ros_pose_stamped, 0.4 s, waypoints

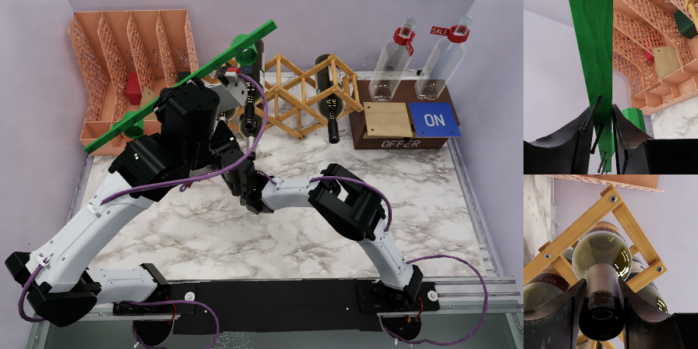R 413 145 155, 88 48 -6, 0 12 99, 30. L 301 211 419, 96 20 -18, -5 -52 -85, 16. Camera -170 42 941, 49 -1 -87, -1 -100 0
right_pose: {position: {x: 0.4133, y: 0.1452, z: 0.1551}, orientation: {x: 0.336, y: 0.645, z: 0.570, w: 0.382}}
right_gripper: {position: 0.0298}
left_pose: {position: {x: 0.3009, y: 0.2110, z: 0.4187}, orientation: {x: -0.699, y: 0.315, z: -0.520, w: 0.375}}
left_gripper: {position: 0.0162}

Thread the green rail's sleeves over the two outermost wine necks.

right_pose: {position: {x: 0.4113, y: 0.1432, z: 0.1531}, orientation: {x: 0.337, y: 0.644, z: 0.572, w: 0.380}}
right_gripper: {position: 0.0621}
left_pose: {position: {x: 0.3012, y: 0.2114, z: 0.4186}, orientation: {x: -0.696, y: 0.321, z: -0.519, w: 0.377}}
left_gripper: {position: 0.0000}
